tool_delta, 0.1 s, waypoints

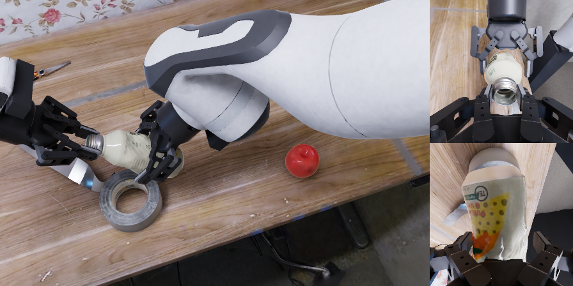R -143 696 362, -66 71 -24, 22 -12 -97, 85. L -218 632 361, 73 69 5, 21 -15 -97, 33. Camera 891, 0 87 50, 100 0 0

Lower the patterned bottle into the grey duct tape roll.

R500500500500500500499 L500501499501500500467
